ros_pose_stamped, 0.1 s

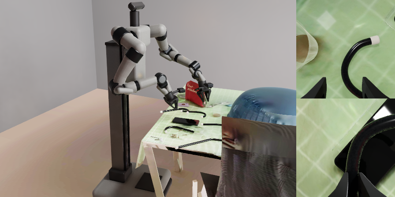R 300 34 87, 34 30 -89, 66 -75 0, 10. L 470 192 108, 31 -38 -87, -79 -62 -1, 34. Base. Camera 741 -1722 813, -32 88 -34, 94 34 0
right_pose: {position: {x: 0.2998, y: 0.0337, z: 0.0873}, orientation: {x: -0.910, y: -0.342, z: -0.220, w: 0.084}}
right_gripper: {position: 0.0098}
left_pose: {position: {x: 0.4703, y: 0.1919, z: 0.1079}, orientation: {x: 0.870, y: -0.424, z: 0.227, w: 0.106}}
left_gripper: {position: 0.0343}
base: {forward: 0.0000, left: 0.0000, turn_left: 0.000}

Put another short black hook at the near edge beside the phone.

right_pose: {position: {x: 0.2911, y: 0.0413, z: 0.0858}, orientation: {x: -0.897, y: -0.374, z: -0.219, w: 0.087}}
right_gripper: {position: 0.0000}
left_pose: {position: {x: 0.4704, y: 0.1918, z: 0.1077}, orientation: {x: 0.871, y: -0.424, z: 0.227, w: 0.106}}
left_gripper: {position: 0.0361}
